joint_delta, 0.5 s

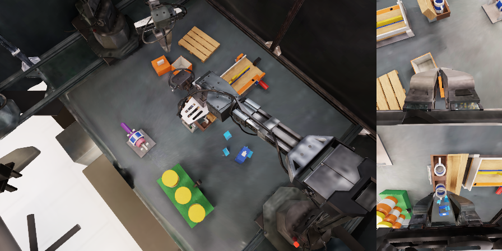R joints -1 18 1 0 69 -2, 9 -34 105, 0 0 -100, 100 0 0, 26. L joints 38 -28 53 -37 51 77, 75 211 140, -20 -54 -82, -94 34 1, 0. Camera -187 -190 793, 19 22 -96, 74 -67 -1

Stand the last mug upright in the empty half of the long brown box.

R502501506499495497474
